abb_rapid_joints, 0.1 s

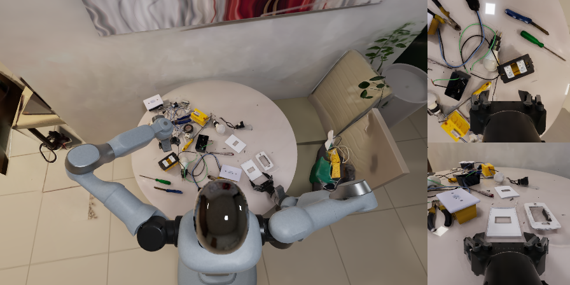R joints 9 22 -120 109 61 35 27, 371 -240 5, 75 44 -50, 51 -86 0, 92. L joints 129 39 -76 -104 9 -21 58, 490 250 170, 17 0 -99, -25 97 -4, 70. Camera -115 18 1378, 46 0 -89, -1 -100 0
T_ROB_R: MoveAbsJ [8.7,22.3,-120.3,108.7,60.6,35.2,26.7], vmax, fine, tool0;
T_ROB_R: g_MoveTo 91.7;
T_ROB_L: MoveAbsJ [129.4,39.2,-76.0,-103.8,9.3,-21.4,57.6], vmax, fine, tool0;
T_ROB_L: g_MoveTo 69.8;

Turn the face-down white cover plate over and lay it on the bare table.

T_ROB_R: MoveAbsJ [8.3,22.0,-119.6,108.5,60.6,35.0,26.2], vmax, fine, tool0;
T_ROB_R: g_MoveTo 51.3;
T_ROB_L: g_MoveTo 70.3;
